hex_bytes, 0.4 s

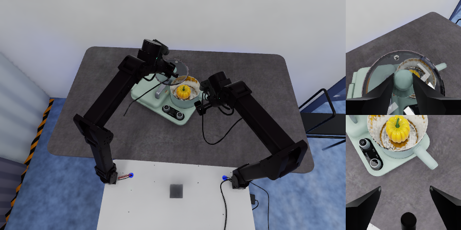R 151 714 427, -19 91 36, 88 0 47, 87. L -18 610 561, 51 63 58, 75 0 -66, 30. Camera 920, -1 89 46, 100 1 0

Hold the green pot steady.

5B484B6BB7F48088010008979E49F7800800800FFF
